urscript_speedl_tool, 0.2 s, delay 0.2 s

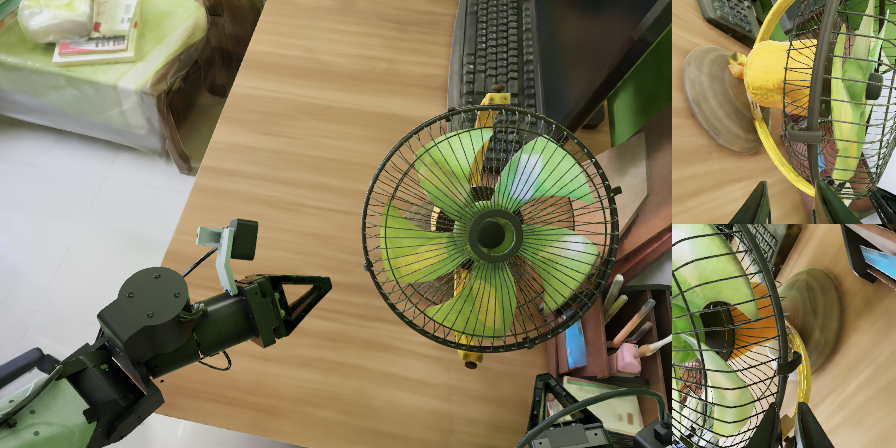R 223 516 77, 5 41 91, 42 82 -39, 10. L -24 514 191, 87 22 45, 40 -84 -36, 23. Camera 674, 0 88 47, 100 0 0

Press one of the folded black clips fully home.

speedl(in_tool([-0.026, 0.033, 0.061, 0.01, -0.06, 0.03]), a=5) # right
rq_move(255) # right
speedl(in_tool([0.000, 0.000, 0.000, 0.00, 0.00, 0.00]), a=5) # left
rq_move(194) # left
